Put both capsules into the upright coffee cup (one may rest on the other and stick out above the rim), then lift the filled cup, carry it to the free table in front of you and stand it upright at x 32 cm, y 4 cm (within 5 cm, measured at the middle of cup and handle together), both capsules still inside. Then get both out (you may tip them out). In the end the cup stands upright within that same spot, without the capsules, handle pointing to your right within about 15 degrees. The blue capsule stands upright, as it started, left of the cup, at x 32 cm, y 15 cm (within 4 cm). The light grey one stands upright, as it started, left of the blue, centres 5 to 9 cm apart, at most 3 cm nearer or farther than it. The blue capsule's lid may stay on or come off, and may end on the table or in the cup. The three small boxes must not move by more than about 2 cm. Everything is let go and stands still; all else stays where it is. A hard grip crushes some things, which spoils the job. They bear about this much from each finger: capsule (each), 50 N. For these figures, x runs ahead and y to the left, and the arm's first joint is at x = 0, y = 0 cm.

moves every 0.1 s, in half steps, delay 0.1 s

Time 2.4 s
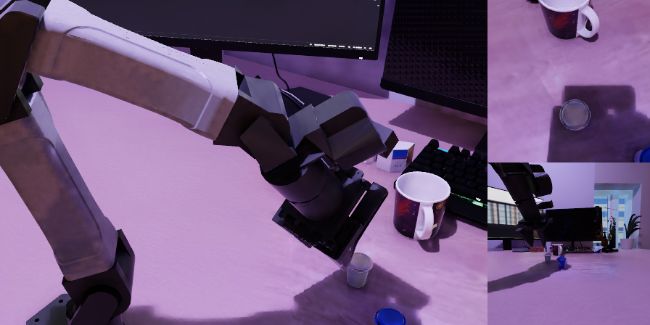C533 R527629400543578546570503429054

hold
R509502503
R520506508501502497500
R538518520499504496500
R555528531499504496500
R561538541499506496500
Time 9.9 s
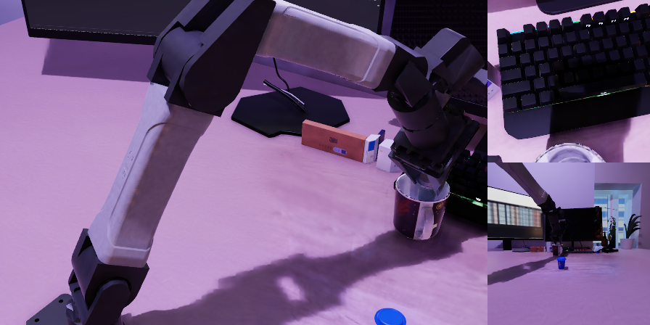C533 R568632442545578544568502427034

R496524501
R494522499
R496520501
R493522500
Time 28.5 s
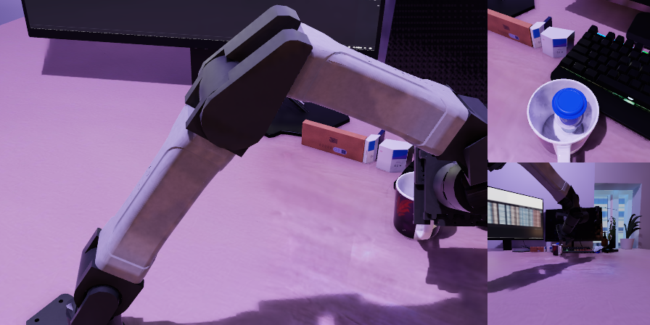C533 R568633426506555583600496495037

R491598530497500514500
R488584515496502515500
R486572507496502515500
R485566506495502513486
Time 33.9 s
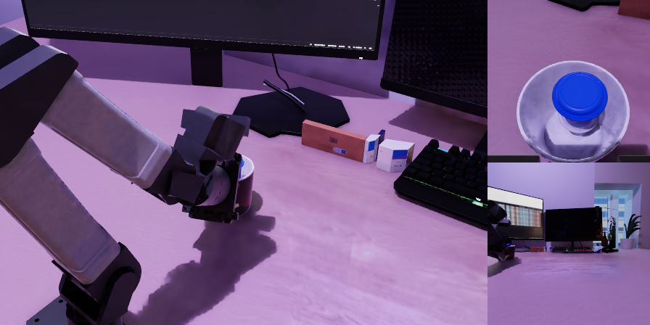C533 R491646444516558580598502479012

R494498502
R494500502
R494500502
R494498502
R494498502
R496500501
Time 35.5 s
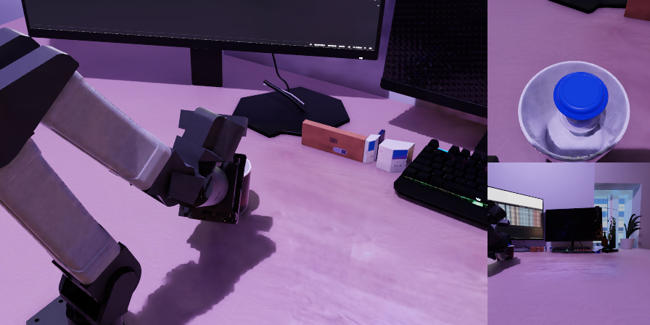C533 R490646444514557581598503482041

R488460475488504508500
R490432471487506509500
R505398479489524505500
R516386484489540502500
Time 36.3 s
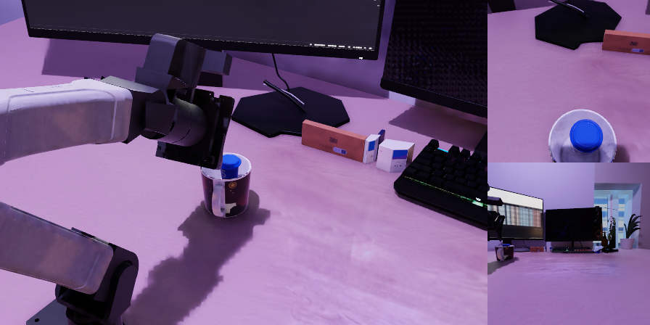C533 R485623446535557574590502456045

R523486494502602496500
R516486502499568496500
R520486494501544494500
R524478493504532495500
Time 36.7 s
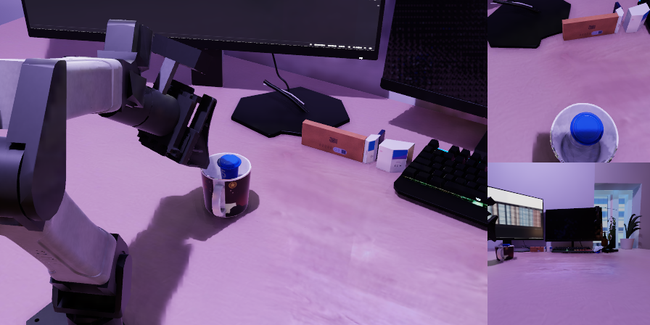C533 R482624448555560558572500431048

R523478494505524494500
R521480495504520495500
R519480497503516493500
R518482498501514494500
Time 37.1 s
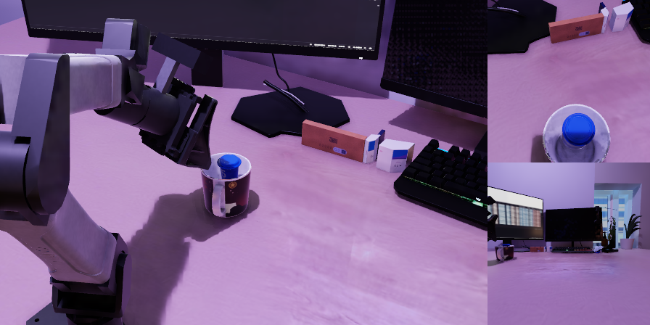C533 R483624447559559555568501427048

R513484498502510496500
R509490499501508497500
R505496497
hold
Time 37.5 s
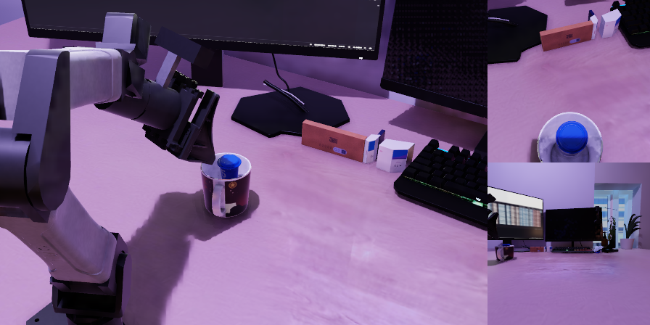C533 R485621447563558552564500423048

hold
hold
hold
hold
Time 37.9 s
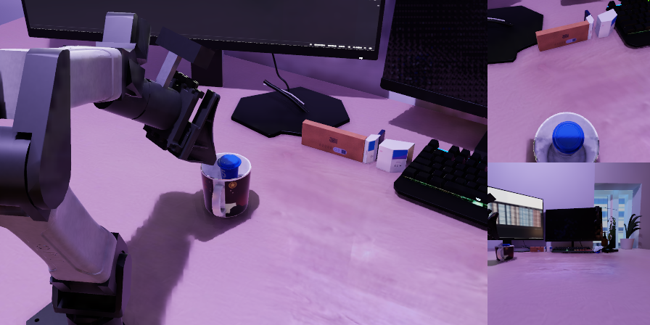C533 R485622447563558552564499423048

R503500512503496501500
R510500522503494501500
R527502540504494499500
R540498560509492499500
R548502567513492498500
R545504566516492499500
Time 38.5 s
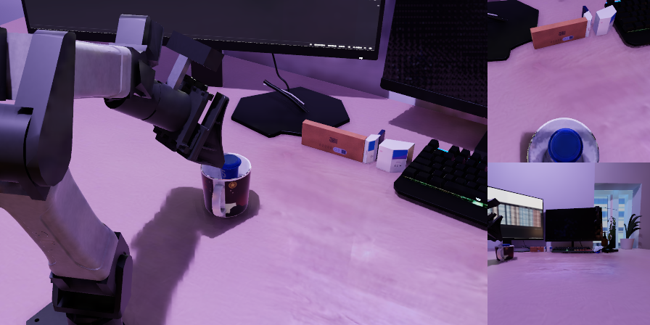C533 R490625450564560549562497422048

R530512552516492499500
R520518540513492498500
R508520526512492499500
R503530512506492501500
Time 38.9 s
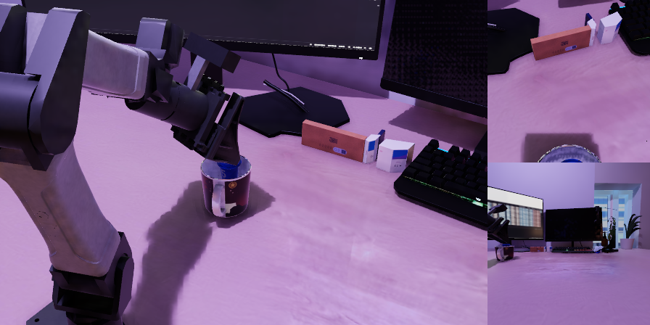C533 R494627456564557551563500422048

R502536499501494502500
R501534494497494502500
R499526496498494501495
R501522497498494501495
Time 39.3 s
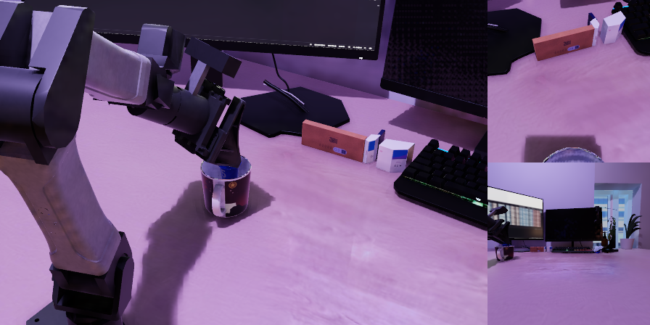C533 R494629456564557551563500422045

R501520497499494503500
R501520497499494503500
R501520497499494503500
R499518498
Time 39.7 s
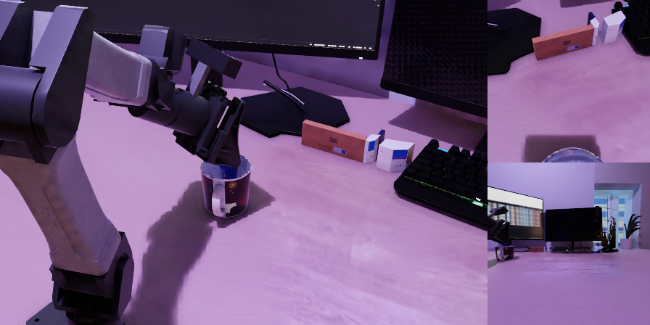C533 R495630456564557552563500422043

R497512499
R499502503502498499495
R501498502502500499495
R501498502502500499489
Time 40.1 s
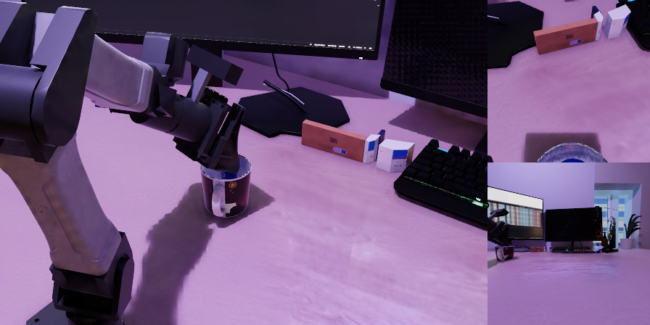C533 R494631456562558553565500424037

R502500499500500500489
R501500497500500500489
R501500497500502500489
R499500498500500500495
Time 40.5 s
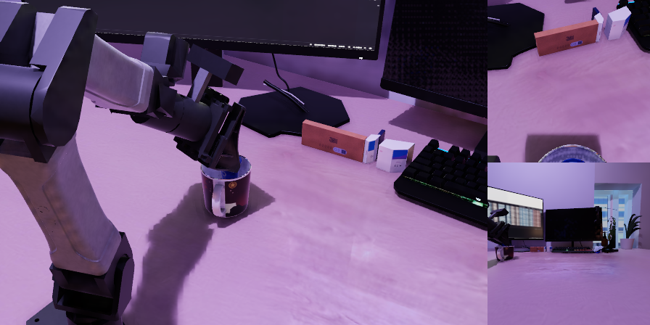C533 R494631456562558553565500424035

R500498500500500500495
R498494497498500501495
R497490492496500501505
R494466487492502503500
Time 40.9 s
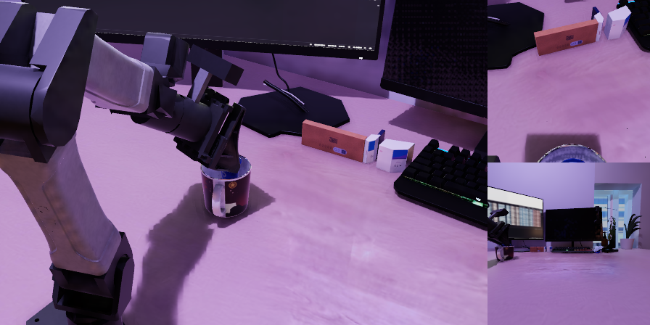C533 R494631456562558553565500424036

R492440481489502502500
R477404491491502501500
R465378505497504499500
R440406526504506499500
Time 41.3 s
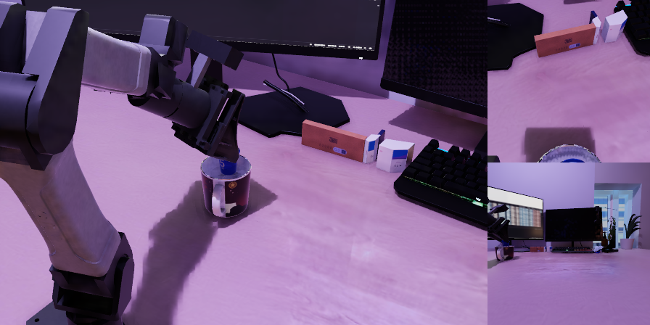C533 R492621457561559553566499425036

R427446535511508498500
R418524536509510499500
R418576543507510500500
R430602540506510498500
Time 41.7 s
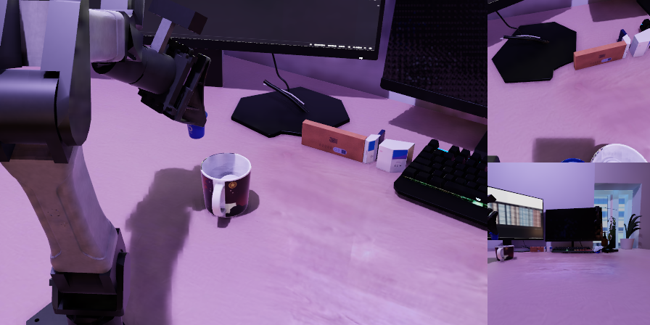C533 R477620465558557558569502428036

R439610534509508499500
R462584526511508498500
R476558526513508498500
R492528520512508497500
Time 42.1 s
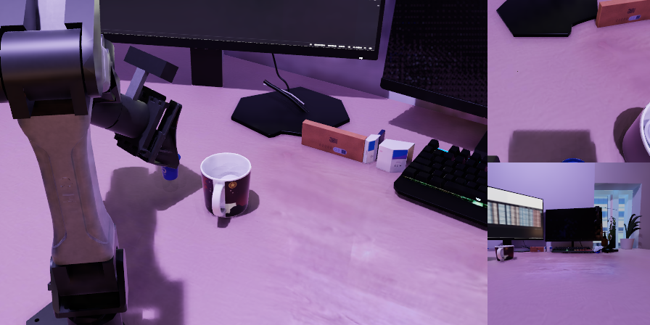C533 R469640467557561555570498429036

R497516514511508495500
R500506507509506496500
R501504502505506497500
R501500502504506495500
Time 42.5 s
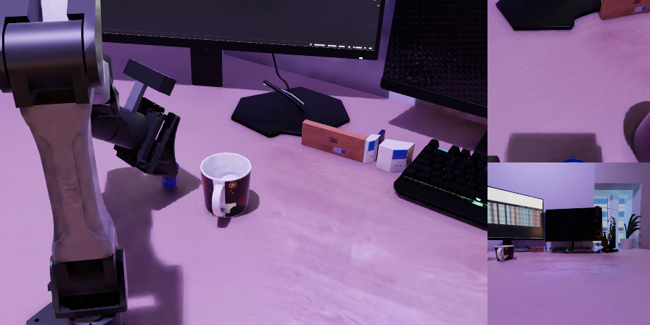C533 R468642467558560556570499428036

R502496503504506495500
R502496503505506497500
R501496504505506497500
R499496503505506497500
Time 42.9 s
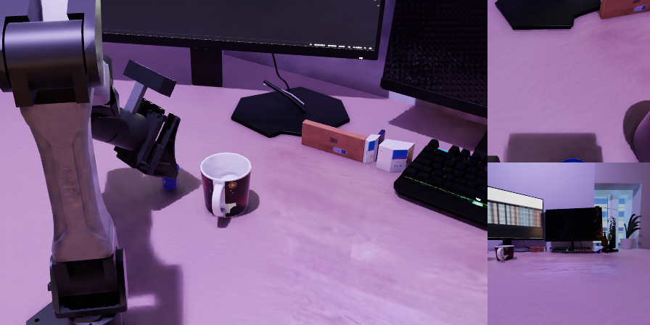C533 R469643468558559556569499428036

R499496503502504496500
R501496502
R501496502
R499496503
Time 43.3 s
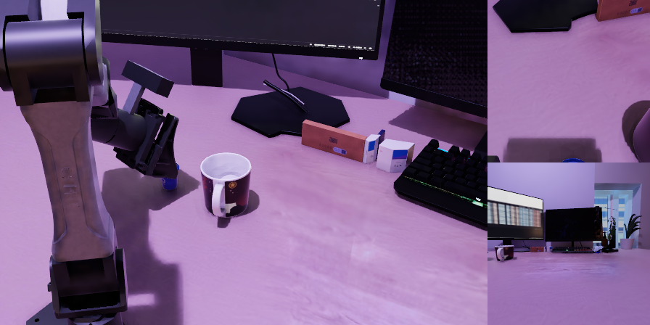C533 R469642468560558555568499427036

R499496503
R499498503
R499498503
R499498503
R499498503
R499498503
hold
R499498503
R499498503
R499498503
R499498503
R499498503
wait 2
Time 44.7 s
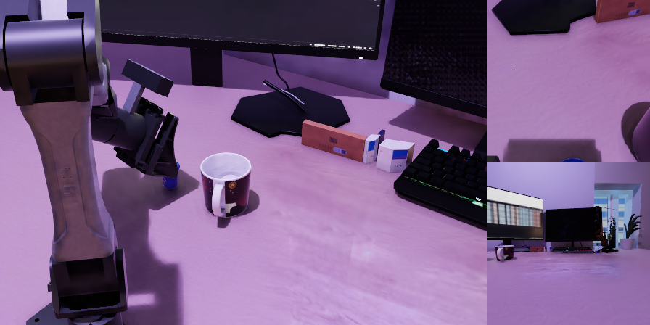C533 R469642468561557555568499426036

hold
hold
R499500498500500500517
R500500500500500500517
R497492492497500499511
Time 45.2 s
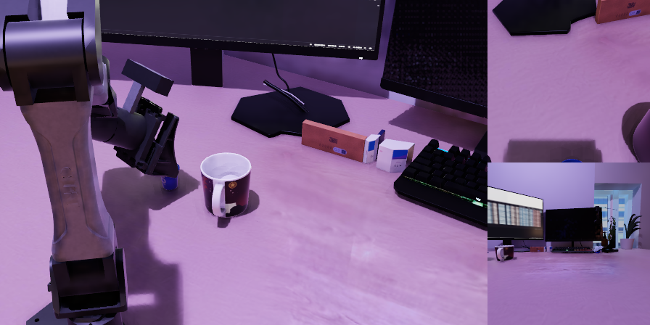C533 R469642468561557555568499426053

R496482483494500499500
R494452473490498500500
R493420461487494499500
R499396455493478500500
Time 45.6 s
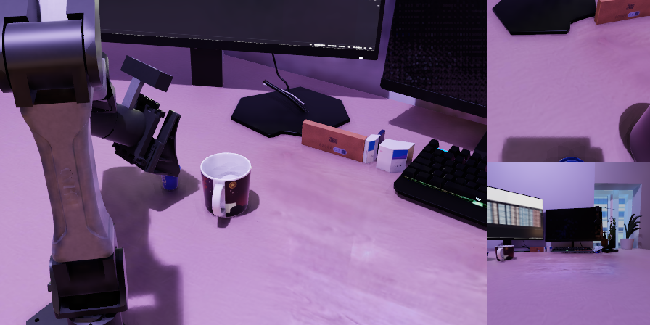C533 R468637467561558554568497427052

R505394451494460502500
R522430425490430500500
R535468406489406498500
R541514378488392493500
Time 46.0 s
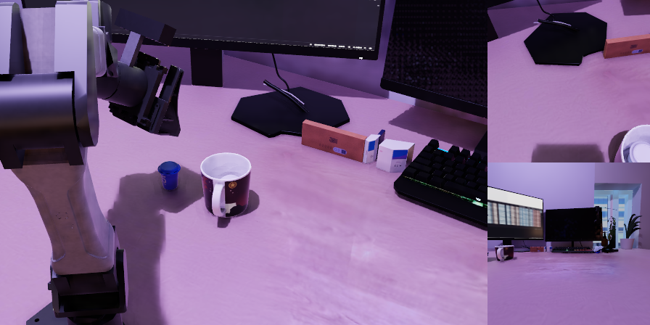C533 R476617457543555572585503447052

R526538378494380495500
R516554395496390493495
R509570407498402497495
R502582424493432504500
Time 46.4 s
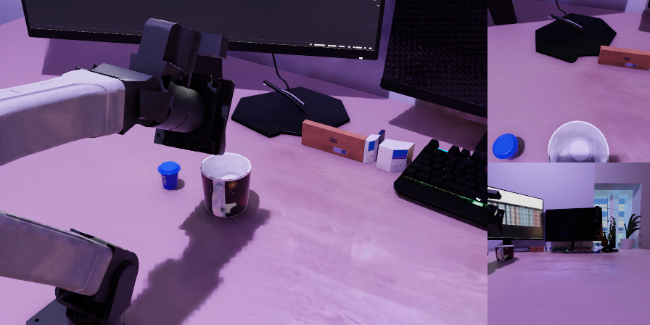C533 R491619441524553581596498473045

R492580442491462511500
R470558474493472512500
R467544484495482511500
R468530488498488508500
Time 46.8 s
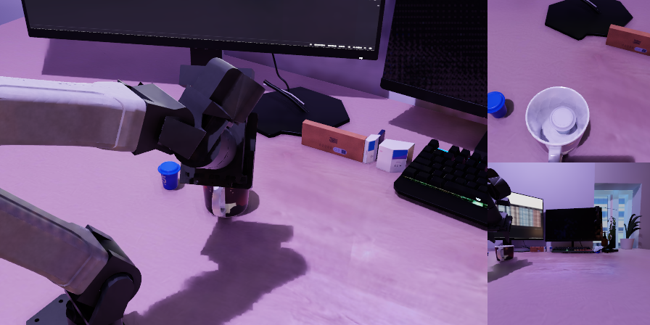C533 R493625436512556582599499486047

R471528489497492509500
R474530486495494511500
R475530485495496511500
R478526486497498509500
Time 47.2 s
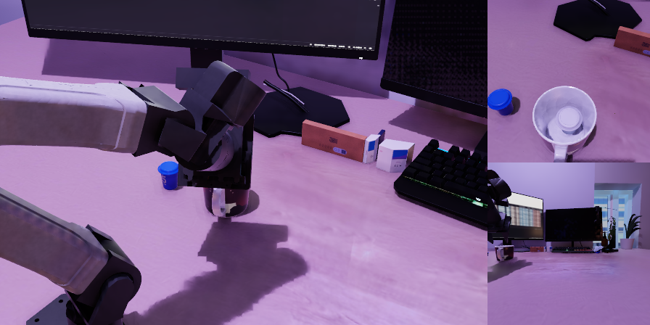C533 R492627435509556582599500490047

R484516491497500507500
R493504497
hold
R501496502
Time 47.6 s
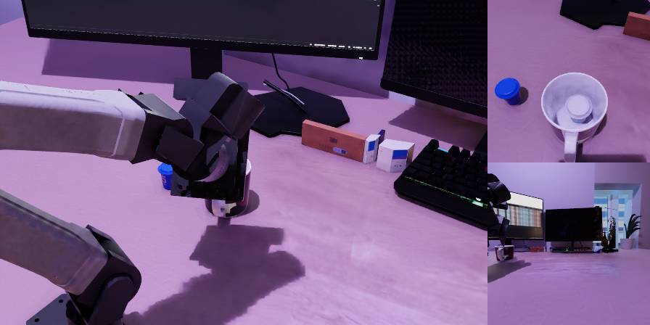C533 R490629434507558582599503490047

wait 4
R510504510502502496500
R515510519505504494500
R527530537508506490495
R537548555509508489495
R539554561508508487500
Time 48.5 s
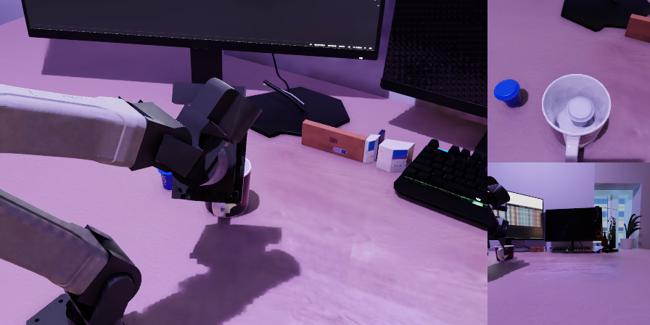C533 R489636438505557582600504492041

R540554560507510488500
R534534547507510488500
R531518539507510488500
R527506525505508489500
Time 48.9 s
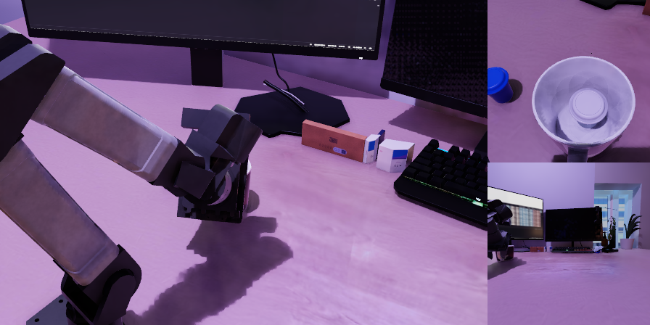C533 R489645442504558581599505491042

R519506514503506493500
R514504507501506494484
R513504505501506494484
R512504504501506494495
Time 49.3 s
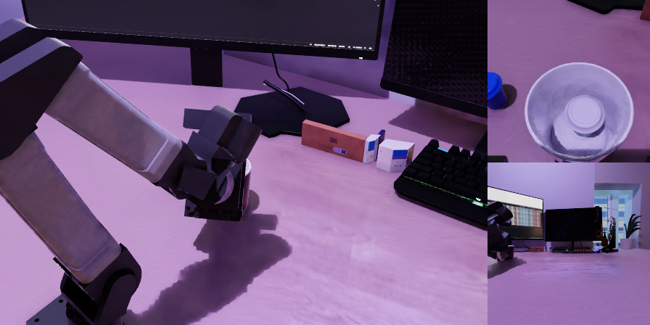C533 R490646444504558582600504491020

R512504504499506496506
R512502504499506496500
R513502505499506496500
R512502504499506496500
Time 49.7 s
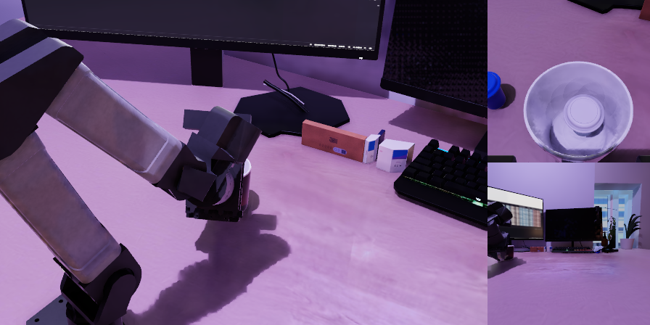C533 R491646444506558581599504490026

R509500503
R506498501501502497474
R503500501502500499474
R500500500500500500488
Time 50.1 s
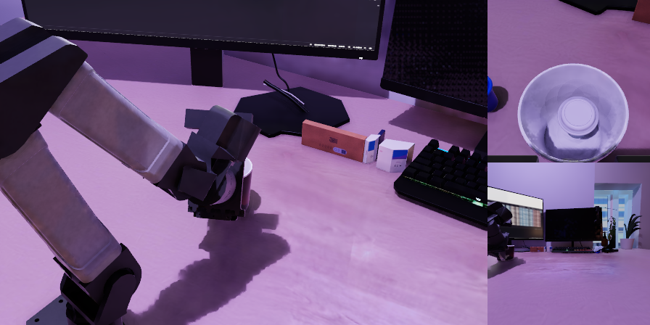C533 R492646444508558581599502489012

R500500500500500500489
R500500500500500500489
R500500500
R490484490495498506490
R484468480488496511490
R490450478487492509490
